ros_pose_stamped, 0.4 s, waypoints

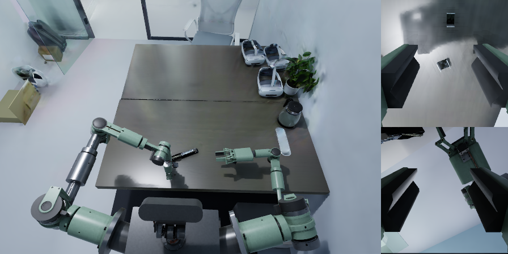R 428 -193 138, -7 99 -10, -87 -1 50, 43. L 360 87 33, 0 0 -100, -99 -11 0, 47. Camera -124 -50 1249, 56 2 -83, 4 -100 1
right_pose: {position: {x: 0.4282, y: -0.1932, z: 0.1376}, orientation: {x: -0.393, y: 0.629, z: 0.592, w: 0.316}}
right_gripper: {position: 0.0434}
left_pose: {position: {x: 0.3604, y: 0.0868, z: 0.0335}, orientation: {x: -0.745, y: 0.667, z: 0.001, w: 0.000}}
left_gripper: {position: 0.0471}

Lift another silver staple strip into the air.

right_gripper: {position: 0.0443}
left_pose: {position: {x: 0.3569, y: 0.0678, z: 0.0289}, orientation: {x: -0.743, y: 0.669, z: 0.000, w: -0.002}}
left_gripper: {position: 0.0481}
